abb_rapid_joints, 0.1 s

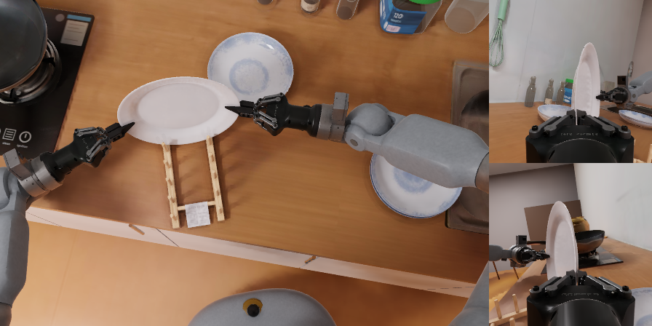R joints 4 44 -80 82 86 29 -33, 546 -8 137, 35 94 -3, 93 -35 -15, 4. L joints 46 -42 -1 -61 -61 -8 73, 545 206 129, 35 -93 6, -92 -34 18, 3. Camera 152 27 1058, 28 -5 -96, -17 -99 0
T_ROB_R: MoveAbsJ [4.1,44.5,-80.2,81.6,85.8,28.8,-32.5], vmax, fine, tool0;
T_ROB_R: g_MoveTo 4.2;
T_ROB_L: MoveAbsJ [45.6,-41.6,-1.1,-61.2,-61.5,-8.0,73.3], vmax, fine, tool0;
T_ROB_L: g_MoveTo 3.2;

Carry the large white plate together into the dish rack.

T_ROB_R: MoveAbsJ [1.4,44.7,-77.2,80.7,84.0,28.0,-33.0], vmax, fine, tool0;
T_ROB_R: g_MoveTo 0.0;
T_ROB_L: MoveAbsJ [45.6,-41.8,-0.6,-60.2,-61.4,-8.8,73.8], vmax, fine, tool0;
T_ROB_L: g_MoveTo 0.0;
